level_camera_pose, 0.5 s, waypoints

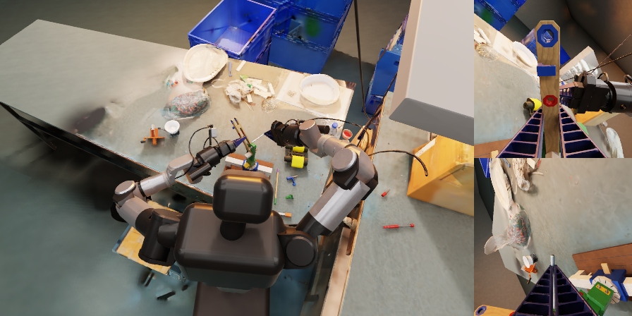R 154 1015 702, -49 66 57, 42 75 -51, 5. L 42 976 652, 78 1 63, 40 -79 -47, 20. Camera 1221, 1 87 49, 100 -1 0
R538754426451566557542575449005 L510744413578501563540421453020

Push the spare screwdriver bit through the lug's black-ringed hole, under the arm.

R536754424451566557542575449000 L510744413578501563540421453000
